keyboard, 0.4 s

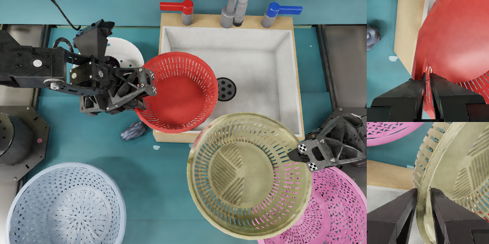R 216 461 71, -44 89 -15, -81 -46 -37, 12. L -91 501 185, 42 90 8, 89 -43 14, 2. Camera 677, 0 96 28, 100 0 0

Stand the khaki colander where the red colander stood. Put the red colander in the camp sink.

R> a47 f28 s17 q7 x12 L> d47 f12 w19 q8 x2
